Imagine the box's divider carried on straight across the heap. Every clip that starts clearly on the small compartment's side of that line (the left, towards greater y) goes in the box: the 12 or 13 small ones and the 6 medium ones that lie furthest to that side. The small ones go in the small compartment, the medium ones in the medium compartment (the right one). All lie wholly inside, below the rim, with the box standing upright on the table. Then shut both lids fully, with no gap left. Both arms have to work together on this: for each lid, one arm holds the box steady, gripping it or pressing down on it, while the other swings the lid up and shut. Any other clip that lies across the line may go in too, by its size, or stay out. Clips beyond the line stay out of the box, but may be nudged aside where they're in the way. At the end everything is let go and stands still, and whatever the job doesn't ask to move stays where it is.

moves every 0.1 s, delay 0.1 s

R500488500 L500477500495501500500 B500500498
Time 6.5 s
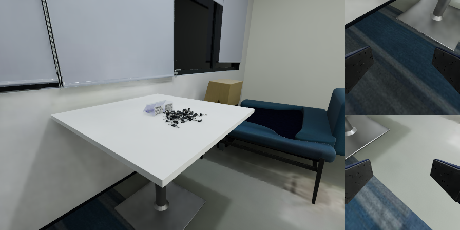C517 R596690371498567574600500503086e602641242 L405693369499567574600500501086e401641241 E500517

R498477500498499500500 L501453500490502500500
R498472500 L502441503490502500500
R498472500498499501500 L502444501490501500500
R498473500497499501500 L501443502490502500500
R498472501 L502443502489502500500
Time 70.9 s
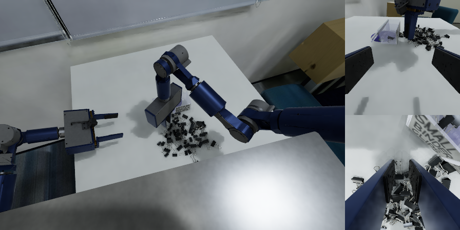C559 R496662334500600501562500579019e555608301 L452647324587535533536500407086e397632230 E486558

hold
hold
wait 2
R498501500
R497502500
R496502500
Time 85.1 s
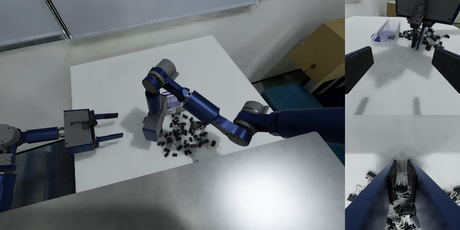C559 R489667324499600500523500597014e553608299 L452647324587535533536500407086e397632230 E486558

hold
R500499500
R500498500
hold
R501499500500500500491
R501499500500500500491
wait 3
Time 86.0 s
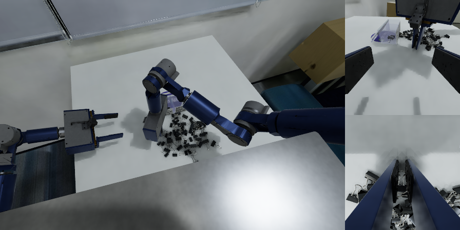C559 R489667324499600500523500597009e553608299 L452647324587535533536500407086e397632230 E486558

R500493500
R500487501
R500478507
R501471513
R502466517
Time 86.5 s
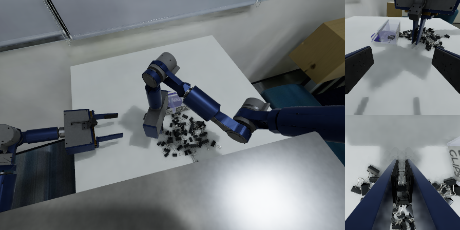C559 R490661326500600500523500597009e552606301 L452647324587535533536500407086e397632230 E486558

R502464519
R501478512
R500494504
hold
hold
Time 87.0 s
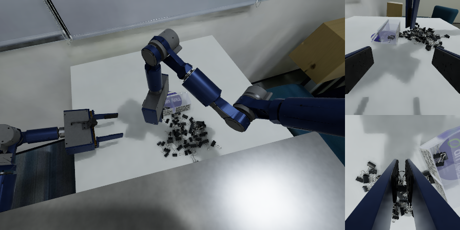C559 R490650332500600501524499597009e551600306 L452647324587535533536500407086e397632230 E486558

hold
R500497505500499501500
R501495510501497502500
R501497513501497503500
R502499514500498503500
R502500515500498503500
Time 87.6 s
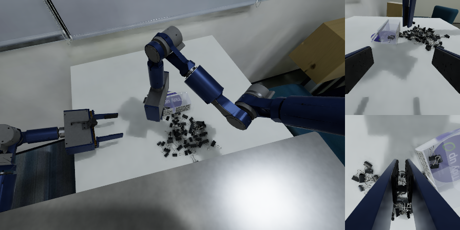C559 R490649336497600501519500598009e552599307 L452647324587535533536500407086e397632230 E486558

R501499515501497503500
R502500514501497503500
R502500514501498503500
R502500514500498503500
R501500512500498502500
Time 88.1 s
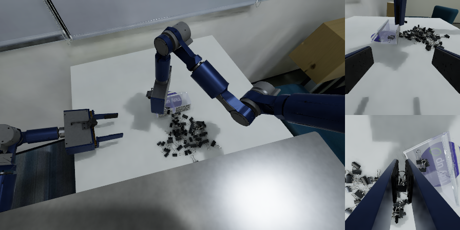C559 R491649343491600502514500599009e555599310 L452647324587535533536500407086e397632230 E486558

R501500512501498502500
R501499513501497503500
R502499515500498503500
R502500514500498502500
R501501513500498502500
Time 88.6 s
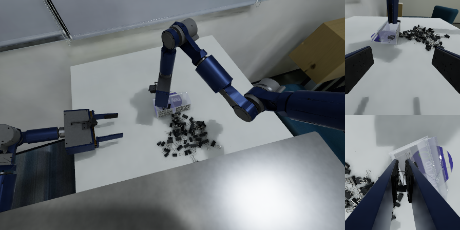C559 R492649350486599502510499600009e558598312 L452647324587535533536500407086e397632230 E486558

R501501513500498503500
R501506509
R501511505
R500512502
R501513501
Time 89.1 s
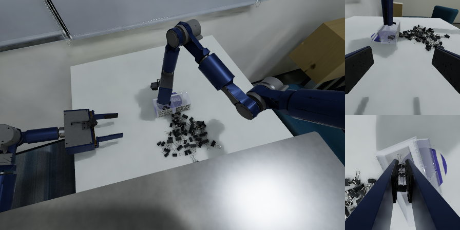C559 R492651355483599502507500600009e559598314 L452647324587535533536500407086e397632230 E486558

R501513500
R501514500
R500511500
R500508500
R500506500
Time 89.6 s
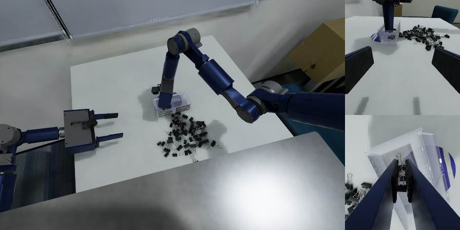C559 R492658355483598502508500600009e560600312 L452647324587535533536500407086e397632230 E486558

R500505500
R500503500500499500507
R500501500500499500507
hold
hold
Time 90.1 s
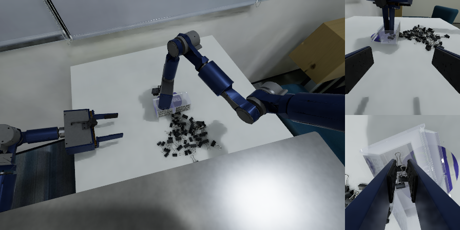C559 R492659355483599501507500600014e560600312 L452647324587535533536500407086e397632230 E486558

hold
hold
R500489500
R500479500
R500475501
R500475500
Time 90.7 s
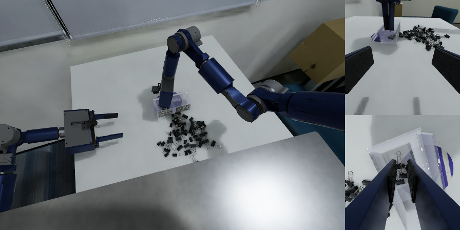C559 R493655355484599501506500600014e560599313 L452647324587535533536500407086e397632230 E486558

R499485500
R500495501
hold
hold
R503500494500503500505
R506501490500505499505
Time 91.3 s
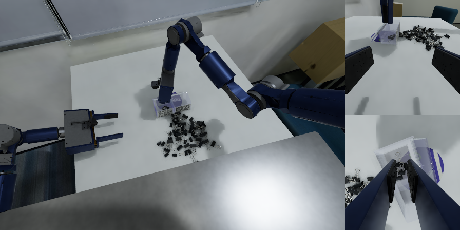C559 R493649355483599502507499600016e560597314 L452647324587535533536500407086e397632230 E486558

R507502488500505499500
R508501488500505499500
R509501488500504498500
R507501490500504498500
R507501490500505499500
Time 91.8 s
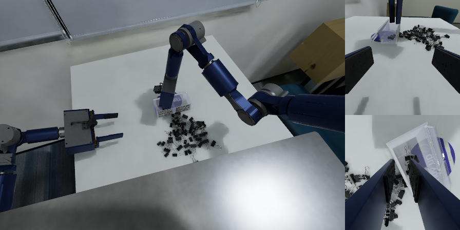C559 R496649348485599503516499599019e562602311 L452647324587535533536500407086e397632230 E486558

R508501489500505499500
R508502488499505498500
R508502488499505498500
R508501488500505499500
R507501489500504499500
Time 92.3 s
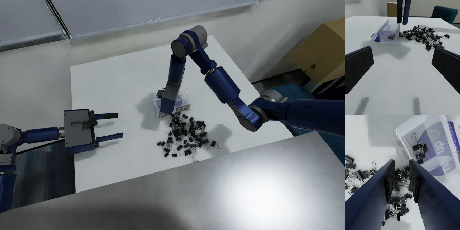C559 R500650342488599504526500597019e563606308 L452647324587535533536500407086e397632230 E486558

R507503489499504498500
R507503489499505498500
R508503489500505499500
R507503489500504499500
R507504489499505499500
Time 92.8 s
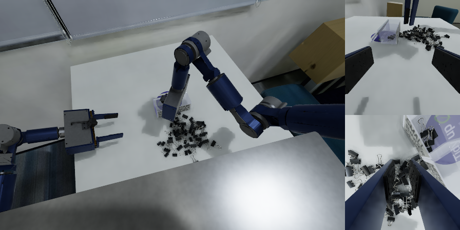C559 R504651337491599504534499594019e565610305 L452647324587535533536500407086e397632230 E486558

R507504489499505499500
R508505489500505498500
R508504489500505498500
R508504488499505499500
R507504489499504499500
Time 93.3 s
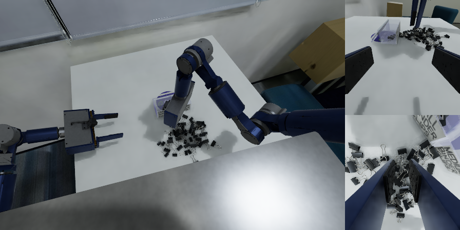C559 R507654331493600504543499590019e566614302 L452647324587535533536500407086e397632230 E486558

R507504490499504499500
R507504489500505499500
R508504489500505498500
R507504489499505498500
R506503491499504499500
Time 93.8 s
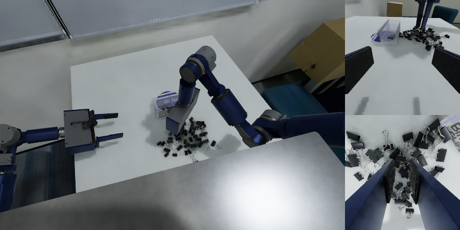C559 R511656325496600503551499586019e568617298 L452647324587535533536500407086e397632230 E486558

R506503492499503499500
R505502493500503499500
R504502493500503500500
R504502494499503500500
R504503494499503499500
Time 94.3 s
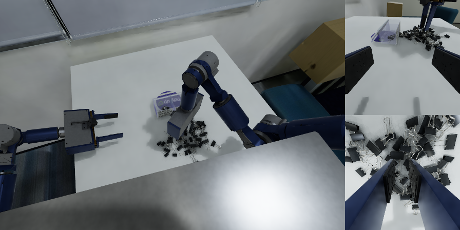C559 R514657321497600502556500583019e569620295 L452647324587535533536500407086e397632230 E486558

R503502495
R503501495500502499500
R503501496
R503501496500502500500
R503501496
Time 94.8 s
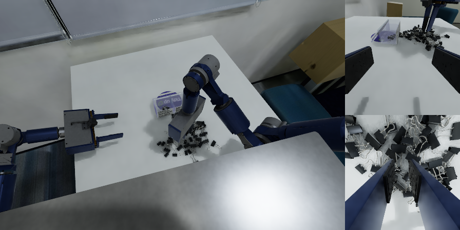C559 R515658318499600502559499581019e569621293 L452647324587535533536500407086e397632230 E486558

R503502497499502500500
R502502497
R502501496500501499500
R503501496500502499500
R503501497
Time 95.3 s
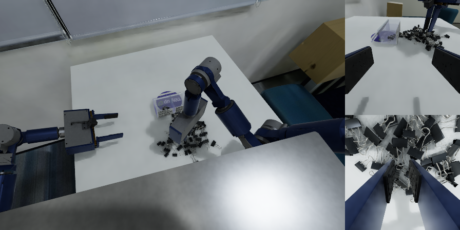C559 R517659317499600501561499579019e570622292 L452647324587535533536500407086e397632230 E486558

R502501497
R502501496500502500500
R503501496
R502501498
hold
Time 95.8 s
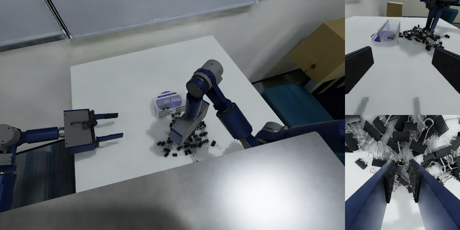C559 R518659315499600501563500577019e570623291 L452647324587535533536500407086e397632230 E486558

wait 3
R499500501
R498501502499501499500
R498502503
R497501503
R498502502
R498502502
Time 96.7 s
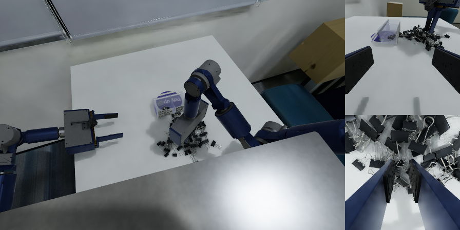C559 R518661315501600500564499577019e570623291 L452647324587535533536500407086e397632230 E486558

R498502503
R498502503
R499503501
R499503500
R500504500
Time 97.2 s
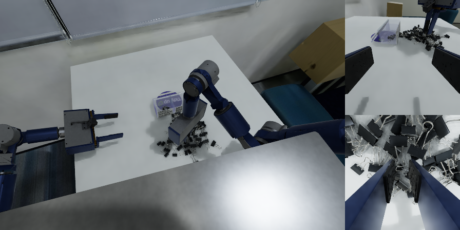C559 R517662317501600500565499576019e570623291 L452647324587535533536500407086e397632230 E486558

R500503500
R500503500
R500504500
R500504500
R500503500
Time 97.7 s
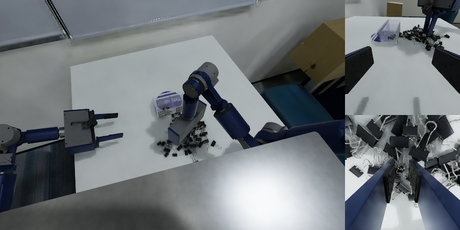C559 R516663317500600500565500576019e570623290 L452647324587535533536500407086e397632230 E486558

hold
hold
hold
hold
R500499501500500500487
R500499501501500500487
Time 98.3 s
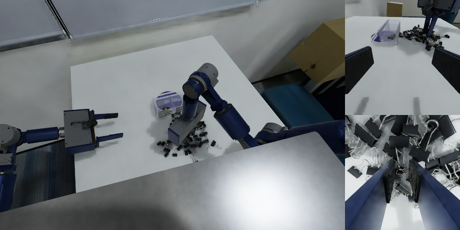C559 R516664317500600500565500576015e570623290 L452647324587535533536500407086e397632230 E486558

R500500500500500500495
hold
hold
R500494500
R500489500
R499481507
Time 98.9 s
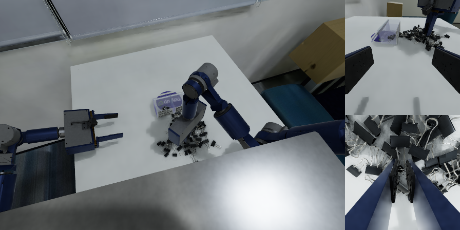C559 R517663317501600500565499576011e570622291 L452647324587535533536500407086e397632230 E486558

R498476512
R497472518
R497470522
R498482513
R500495503
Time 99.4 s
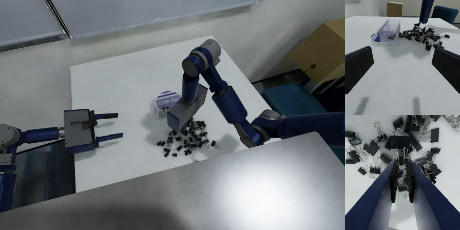C559 R516650325501600501565499576011e566616298 L452647324587535533536500407086e397632230 E486558

hold
hold
hold
R500495506500495500490
R500490513500491500490
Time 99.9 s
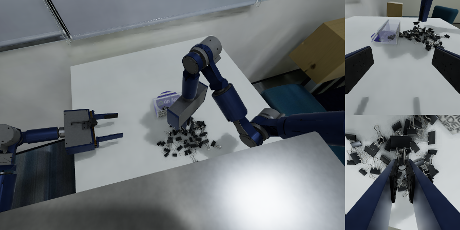C559 R516649325501600501564499577011e565615300 L452647324587535533536500407086e397632230 E486558

R500492515501491500490
R500497515500492500490
R501499514500492500490
R500499513500493501490
R500500513500493500490
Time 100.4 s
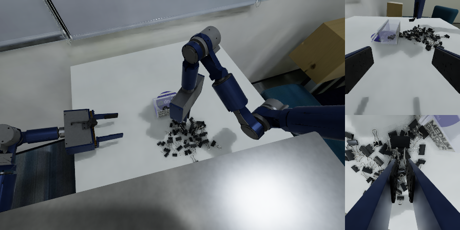C559 R516647332500600501550499587011e566611305 L452647324587535533536500407086e397632230 E486558

R501500514500492500490
R501499515500492500490
R501500513500493500490
R500500513500493500490
R500500514500493500490
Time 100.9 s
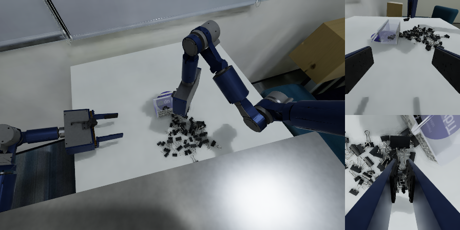C559 R516647339500600501537499593011e568607310 L452647324587535533536500407086e397632230 E486558

R500499515500493500490
R501499513500493500490
R501499513500493500490
R500500514500492500490
R500500515500492500490
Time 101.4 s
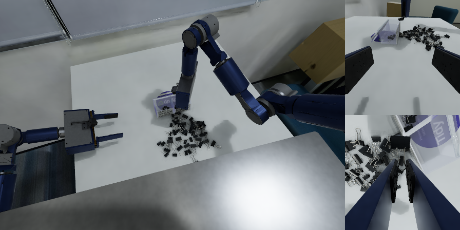C559 R516647346500600500523500597011e569603314 L452647324587535533536500407086e397632230 E486558

R501499513500493500490
R501499513500493500490
R500500514500493500490
R500500514500492500490
R500499513500493500490
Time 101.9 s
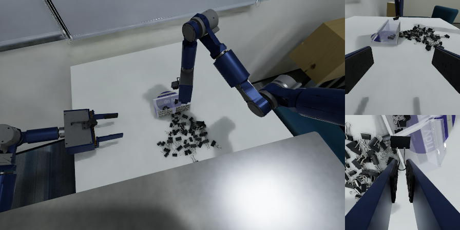C559 R516647354500600500509500600011e569599317 L452647324587535533536500407086e397632230 E486558

R500499513500493500490
R501500513500493500490
R501503512500494500490
R500505511500494500490
R500509506500497500490
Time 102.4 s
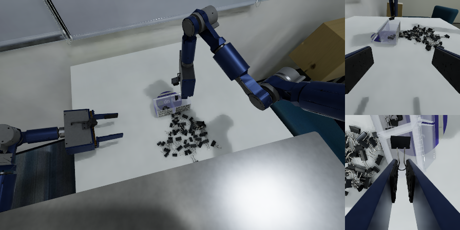C559 R516648360500600500496500600011e569595320 L452647324587535533536500407086e397632230 E486558

R500512502
R500513500
R500513500
R501514500
R501514500
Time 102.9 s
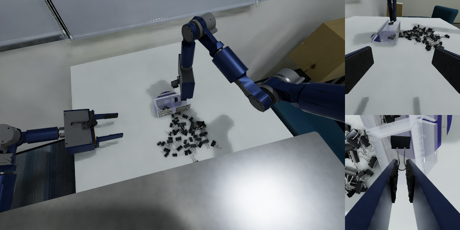C559 R516654361500600500494500600011e570596319 L452647324587535533536500407086e397632230 E486558

R500508500
R500505500
R500505500
R500506500
R500506500
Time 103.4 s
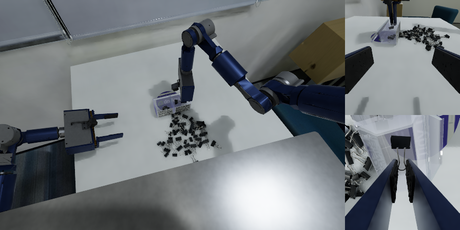C559 R516658361500600500494500600010e570598318 L452647324587535533536500407086e397632230 E486558

R500503500500500500514
R500501500500500500507
hold
hold
hold
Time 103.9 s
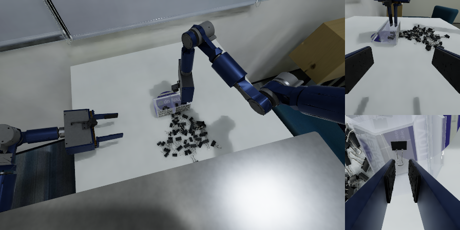C559 R516659362500600500494500600018e570598318 L452647324587535533536500407086e397632230 E486558

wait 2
R500490500
R500480500
R500476500
R500476500
R500486500
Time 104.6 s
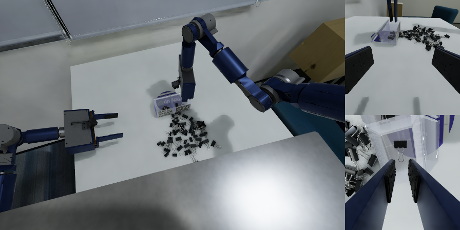C559 R517652361501600500494500600018e570596319 L452647324587535533536500407086e397632230 E486558

R499496500
hold
hold
R500500494500504500507
R499501489500508500507
R498501486500509500500
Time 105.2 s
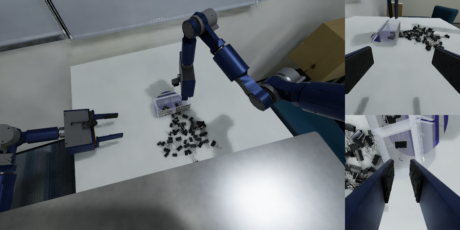C559 R517650360500600501498499600023e570596319 L452647324587535533536500407086e397632230 E486558

R497501486500509500500
R497501486500509500500
R497501486500510500500
R498501486500510500500
R498501487500509500500
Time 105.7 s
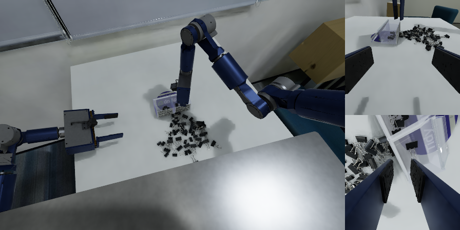C559 R515650353501600501517499599024e569601316 L452647324587535533536500407086e397632230 E486558

R497501487500509500500
R497501486500509500500
R498501485500509500500
R498501486500509500500
R498502486500509500500
